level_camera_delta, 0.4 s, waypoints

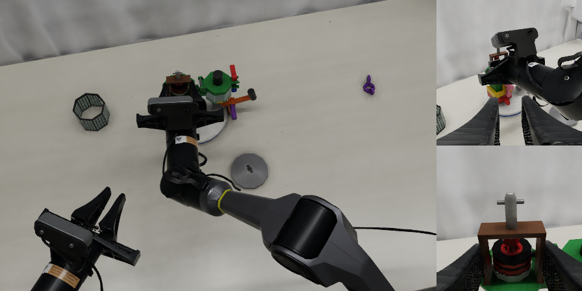R -76 824 500, -8 18 98, 100 0 8, 47. L -168 739 246, 39 17 90, 92 1 -40, 19. Camera 986, 0 91 42, 100 0 0

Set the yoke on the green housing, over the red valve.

R500499504500493500454 L500500500500500500499
